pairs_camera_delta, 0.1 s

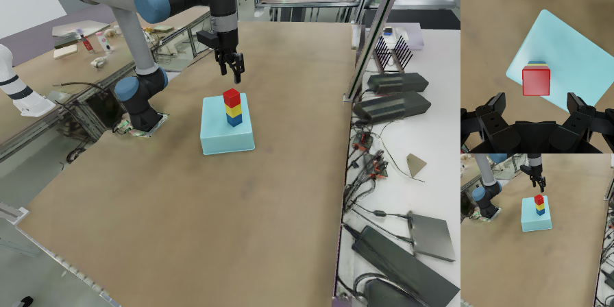R 1 -278 701, 10 65 76, -57 -59 58, 80. Camera 667, -11 -65 -76

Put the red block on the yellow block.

position x=-1 y=-3 z=-4 rotation rx=-0.2 ry=+0.2 rz=-0.2 grip=-1
